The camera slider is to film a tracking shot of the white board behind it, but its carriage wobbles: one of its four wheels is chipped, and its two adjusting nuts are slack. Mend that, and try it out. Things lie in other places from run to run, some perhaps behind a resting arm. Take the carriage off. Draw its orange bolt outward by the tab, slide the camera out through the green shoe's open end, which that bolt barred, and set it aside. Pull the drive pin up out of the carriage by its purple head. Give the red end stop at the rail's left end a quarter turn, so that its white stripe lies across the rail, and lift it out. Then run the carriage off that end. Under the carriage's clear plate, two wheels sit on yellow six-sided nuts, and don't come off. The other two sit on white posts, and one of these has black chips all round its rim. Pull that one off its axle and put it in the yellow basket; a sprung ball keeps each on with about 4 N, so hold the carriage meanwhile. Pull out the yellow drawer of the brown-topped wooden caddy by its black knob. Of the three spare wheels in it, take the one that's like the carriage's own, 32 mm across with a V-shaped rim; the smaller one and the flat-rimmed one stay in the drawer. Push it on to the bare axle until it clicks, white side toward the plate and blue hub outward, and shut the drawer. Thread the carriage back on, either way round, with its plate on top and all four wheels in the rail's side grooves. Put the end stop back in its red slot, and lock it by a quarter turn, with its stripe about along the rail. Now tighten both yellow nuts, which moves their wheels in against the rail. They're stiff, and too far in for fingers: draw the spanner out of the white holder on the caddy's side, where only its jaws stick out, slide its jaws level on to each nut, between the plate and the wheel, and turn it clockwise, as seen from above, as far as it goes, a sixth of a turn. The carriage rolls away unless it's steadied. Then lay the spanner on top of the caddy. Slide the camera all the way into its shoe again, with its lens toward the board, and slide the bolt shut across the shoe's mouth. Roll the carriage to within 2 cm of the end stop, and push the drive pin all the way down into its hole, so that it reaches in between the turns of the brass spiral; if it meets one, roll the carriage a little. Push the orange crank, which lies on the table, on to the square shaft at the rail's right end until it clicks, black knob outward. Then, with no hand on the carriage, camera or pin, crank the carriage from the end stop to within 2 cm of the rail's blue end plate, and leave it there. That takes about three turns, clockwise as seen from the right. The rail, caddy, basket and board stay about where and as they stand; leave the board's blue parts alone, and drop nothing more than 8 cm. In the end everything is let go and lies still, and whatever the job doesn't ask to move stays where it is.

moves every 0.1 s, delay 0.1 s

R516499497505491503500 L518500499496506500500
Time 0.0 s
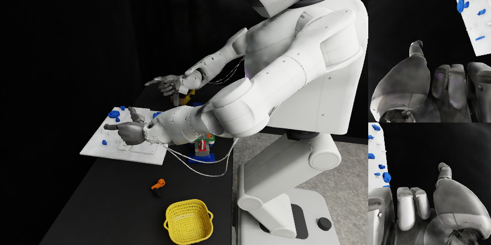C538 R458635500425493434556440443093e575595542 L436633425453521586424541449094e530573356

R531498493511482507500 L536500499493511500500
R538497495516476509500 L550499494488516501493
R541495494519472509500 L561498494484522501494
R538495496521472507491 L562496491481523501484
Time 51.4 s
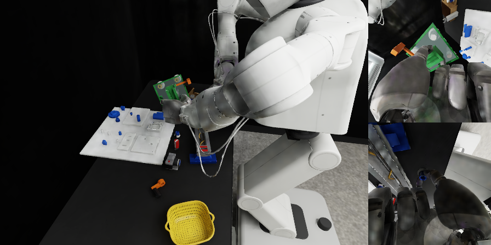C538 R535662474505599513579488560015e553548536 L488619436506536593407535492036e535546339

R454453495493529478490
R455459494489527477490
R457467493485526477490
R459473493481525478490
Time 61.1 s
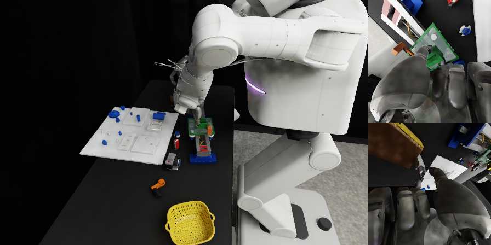C538 R490651531489597479590500456042e579555558 L511658451491599490497510599036e516542386

R492507498
R498502498
hold
hold
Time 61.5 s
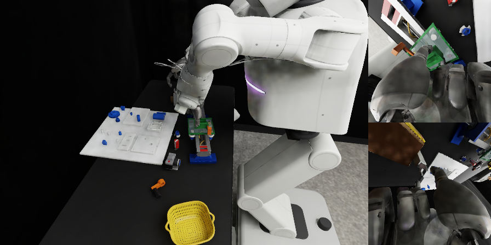C538 R487653530489597477590500456047e575556556 L511658451491599490497510599036e516542386

hold
R500500498504491505500 L500500500500500500520
R501500497509483509500 L500500500500500500520
R502500497512476511500 L500500500500500500517
R502500497514471512500
R502500498514470510500
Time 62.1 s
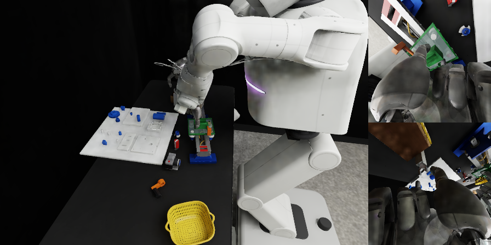C538 R488653529479597489598520492048e574556556 L510658451491599490497510599050e516542386

R501500498514469508500
R501500498515469506500 L499486498500499500500
R501500498515468504500 L497472497500497500500
R501500498515468502500 L475484482498487497500
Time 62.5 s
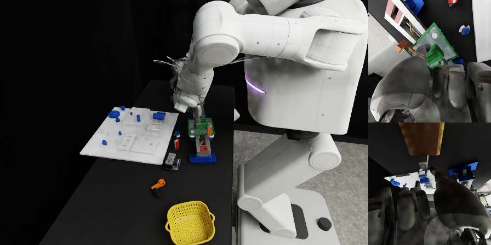C538 R489653528473596499587525543048e570553553 L510652450491599489495510599050e517541383

R501500498516469501500 L456501467497478495500
R501500497516469499500 L457519465497478496500
R501500497516470498500 L462531468498481496500
R500500497513477498500 L478531479498487496500
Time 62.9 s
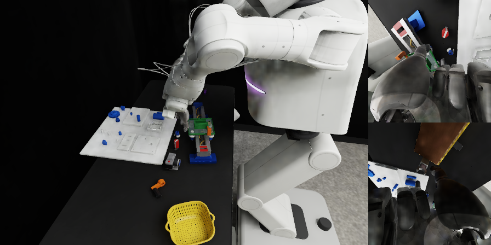C538 R489653527472596508561511579048e564551548 L494656438500599485468515594050e517542378

R500500497510484498500 L490527490499492498500
R501500499505492499500 L497515497500497499500
L501504500
hold
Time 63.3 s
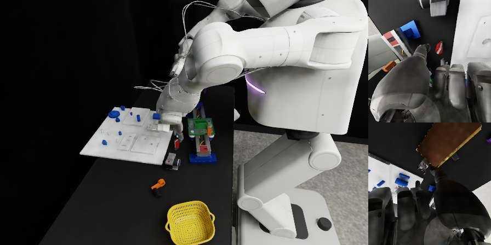C538 R489653526472595513544500590048e560549544 L489665434505599483459517590050e517550378

hold
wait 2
L500509501500500500489
L500519502500500500489
L502521501500500500494
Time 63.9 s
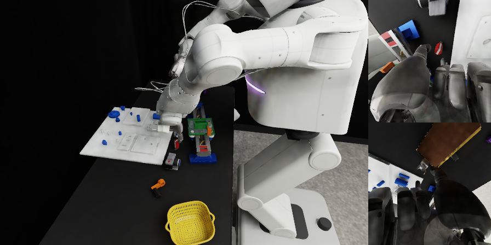C538 R490653527472595513544500590048e560549544 L489668434505599484459517590044e517552379

L502519501
L501511500500500500462
L501503500500500500463
L499500500500500500486
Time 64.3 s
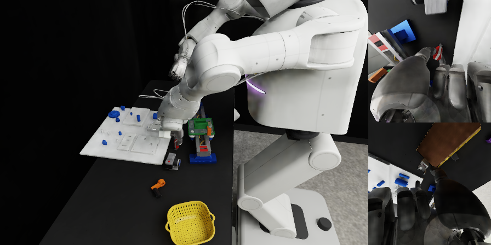C538 R490653527472595513544500590048e560549544 L489674434505599484459517589018e517557381

L499500500500500500486
L500500500500500500486
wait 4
L506484498500509502490
L511469496500518504490
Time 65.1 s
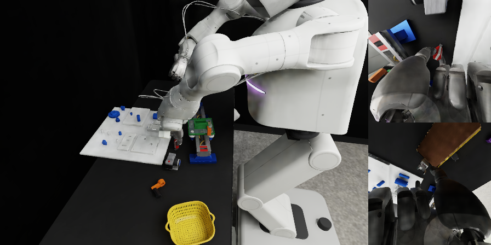C538 R490653527472595513544500590048e560549544 L490672434504599483461517591018e517555381

L522460488501527504490
L536457480500534503490
L540466473500531501490
L542475471501527499490
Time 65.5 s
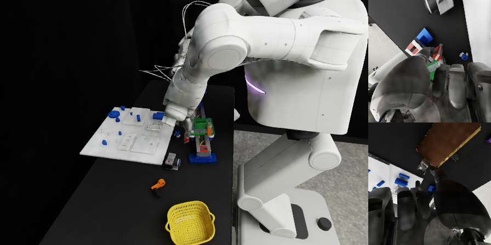C538 R490653527472595513544500590048e560549544 L505655427492599486508515599018e518538375

L535486475500522498490
L525495481500517498490
L516503488500512497490
L509508493500508498490e496500516
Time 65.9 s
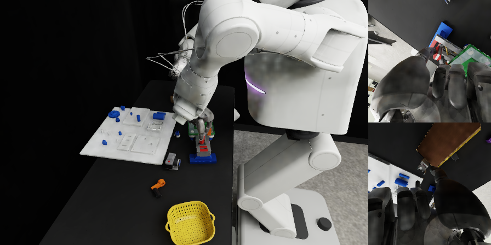C538 R490653527472595513544500590048e560549544 L517652418491599488533514593018e520531371

L505506496500505499490e497498516
hold
hold
hold
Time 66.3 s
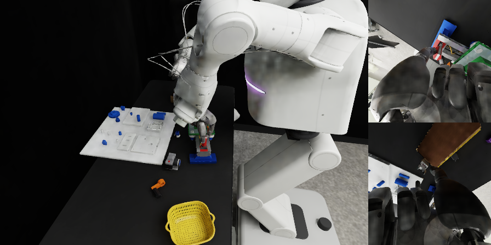C538 R490653527472595513544500590048e560549544 L518654417492599489538514591018e519531375

hold
L500502500498500501490
L500504501497501502490
L500504501
L500504501e498499512
L500505500e498499513
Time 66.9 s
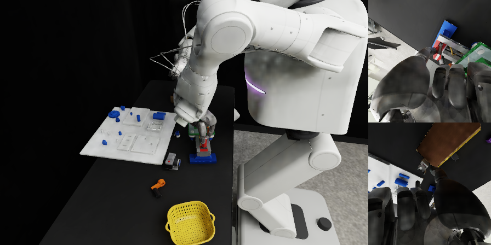C538 R490653527472595513544500590048e560549544 L519656417490599486539517591018e518531377

L500504501
L500502501
hold
hold
